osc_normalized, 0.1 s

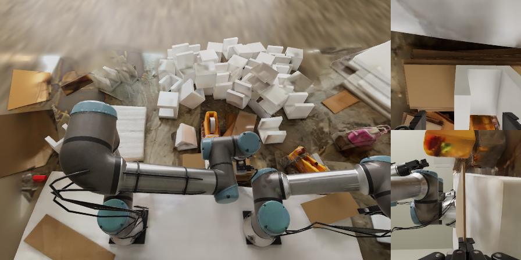R 71 -786 105, -8 99 -7, 0 -7 -100, 3. L 269 -170 245, 31 2 -95, -5 100 1, 88. Camera -192 13 1129, 57 -2 -82, 0 -100 2

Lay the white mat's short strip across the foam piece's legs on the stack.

[0.000, 0.000, 0.000, 0.000, 0.000, 0.000, 1.00, 0.027, 0.022, 0.018, 0.000, 0.000, 0.000, -1.00]
